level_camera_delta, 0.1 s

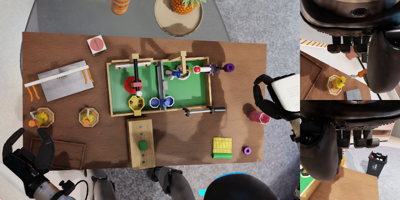R 451 710 10, -11 91 40, 22 41 -89, 0, tips -29 -89 197, -27 -104 208, -11 -72 124, 12 -75 124, 33 -86 130. L -185 715 -111, 1 51 86, -100 1 1, 31, tips 3 78 200, 4 126 207, 10 76 122, 32 81 120, 54 87 122. Camera 1016, 18 98 -5, 98 -18 0

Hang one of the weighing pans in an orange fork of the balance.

R500500500500500500500t500501500i500501500m500500500r500500500 L501503508501500500497t500500500i500501500m500500500
